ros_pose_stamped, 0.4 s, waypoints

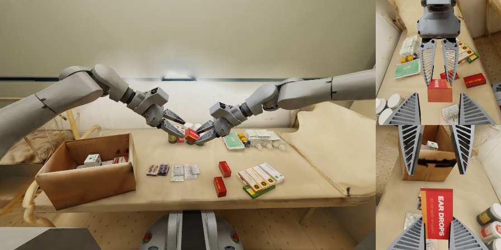R 311 -21 255, 26 71 -66, 93 1 37, 40. L 287 47 315, 26 -71 -65, -93 0 -37, 67. Base. Camera -243 23 604, 89 0 -45, 0 -100 0
right_pose: {position: {x: 0.3113, y: -0.0213, z: 0.2552}, orientation: {x: -0.589, y: -0.694, z: -0.389, w: 0.144}}
right_gripper: {position: 0.0398}
left_pose: {position: {x: 0.2874, y: 0.0466, z: 0.3152}, orientation: {x: 0.589, y: -0.692, z: 0.392, w: 0.143}}
left_gripper: {position: 0.0672}
base: {forward: 0.0000, left: 0.0000, turn_left: 0.000}

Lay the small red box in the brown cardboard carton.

right_pose: {position: {x: 0.3115, y: -0.0217, z: 0.2553}, orientation: {x: -0.587, y: -0.696, z: -0.389, w: 0.141}}
right_gripper: {position: 0.0367}
left_pose: {position: {x: 0.2973, y: 0.0265, z: 0.2902}, orientation: {x: 0.589, y: -0.693, z: 0.390, w: 0.145}}
left_gripper: {position: 0.0609}
